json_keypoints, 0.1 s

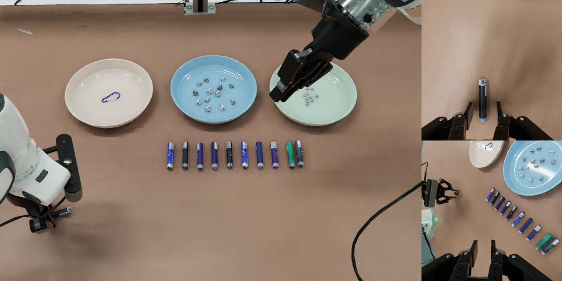R 517 -139 213, -27 59 -76, 47 -61 -64, 25. L 376 303 18, 0 0 -100, -95 -32 0, 40. Camera -8 -2 854, 55 -1 -83, -1 -100 1
{"right": {"points": [548.7, -209.9, 304.4, 506.1, -125.8, 227.0, 527.0, -153.1, 198.6]}, "left": {"points": [375.5, 304.1, 137.6, 347.8, 294.1, 17.5, 404.3, 312.9, 17.7]}}

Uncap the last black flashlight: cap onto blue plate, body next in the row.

{"right": {"points": [548.8, -210.0, 304.4, 506.0, -125.7, 227.1, 527.1, -153.2, 198.5]}, "left": {"points": [378.9, 300.2, 134.8, 350.3, 289.8, 14.9, 407.2, 309.2, 14.7]}}
